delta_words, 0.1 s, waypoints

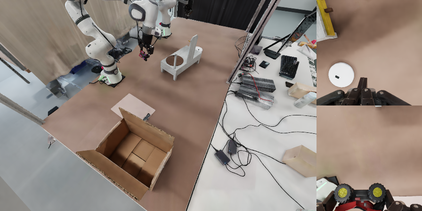R -118 581 921, -23 97 -2, 70 15 -69, 80. L 291 533 1507, -1 100 1, -51 -1 86, 1. Camera 864, -1 81 58, 100 2 0

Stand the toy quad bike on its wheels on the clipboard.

R left 70 up 5 near 66 tipnear 4 cw 3 tipleft 5 close 40 L right 0 tipright 1 close 1
